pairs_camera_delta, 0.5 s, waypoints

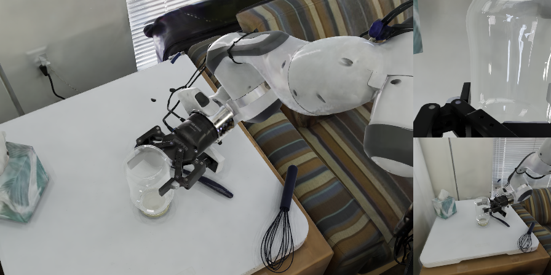R -121 82 931, -68 61 -41, 73 55 -40, 85. Camera 929, 0 -59 -81

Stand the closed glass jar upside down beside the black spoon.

position x=+0 y=+5 z=+6 rotation rx=+0.3 ry=+0.2 rz=-0.1 grip=+4
